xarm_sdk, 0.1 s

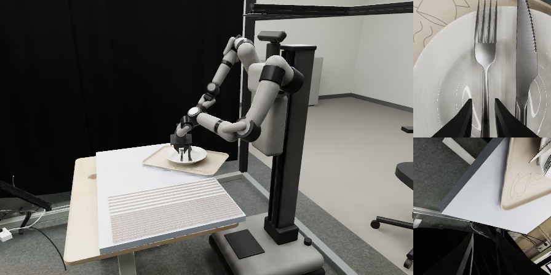R 263 -358 110, 54 5 -84, 60 68 43, 24. L 372 -155 53, -11 -41 -91, -97 25 0, 23. Camera 709 1176 627, -31 -89 -34, -94 33 0
right.set_servo_cartesian([262.8, -358.2, 109.8, 153.1, 19.9, 128.8])
right.set_gripper_position(223)
left.set_servo_cartesian([372.4, -155.2, 53.1, 179.8, -24.8, -104.3])
left.set_gripper_position(216)

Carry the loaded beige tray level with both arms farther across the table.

right.set_servo_cartesian([263.0, -347.5, 103.0, 154.8, 20.5, 129.4])
right.set_gripper_position(226)
left.set_servo_cartesian([377.9, -147.2, 83.4, 176.6, -31.0, -96.9])
left.set_gripper_position(228)
